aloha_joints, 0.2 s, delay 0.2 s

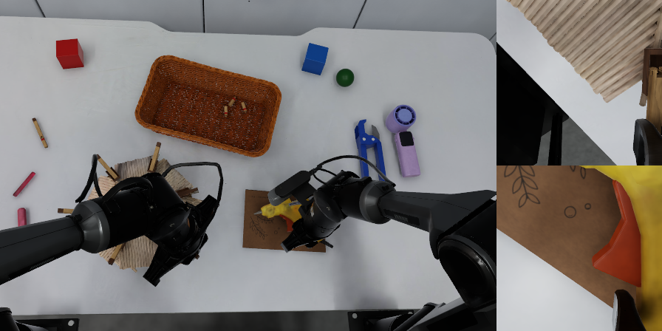R joints 30 100 -35 -5 31 0, 199 -182 44, -1 0 -100, 57 -82 -1, 29. L joints -57 92 -53 -5 52 -105, 144 49 142, -8 -12 -99, 80 -60 0, 6. Camera 3 7 862, 38 -8 -92, -2 -100 7
[-0.995, 1.607, -0.920, -0.089, 0.909, -1.824, 0.06, 0.523, 1.743, -0.616, -0.093, 0.536, 0.003, 0.29]

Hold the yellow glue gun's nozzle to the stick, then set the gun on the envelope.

[-0.975, 1.623, -0.933, -0.088, 0.920, -1.807, 0.00, 0.523, 1.743, -0.616, -0.093, 0.536, 0.003, 0.00]
